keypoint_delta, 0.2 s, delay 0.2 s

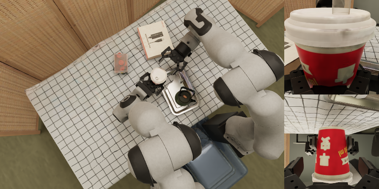R 133 1062 302, -66 28 -70, 72 -1 -69, 85. L 100 1095 264, 67 25 70, 72 0 -69, 61. Camera 1198, 0 99 15, 100 0 0

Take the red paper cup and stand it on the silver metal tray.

R501497499502500497495500503 L499500500502499499495499505
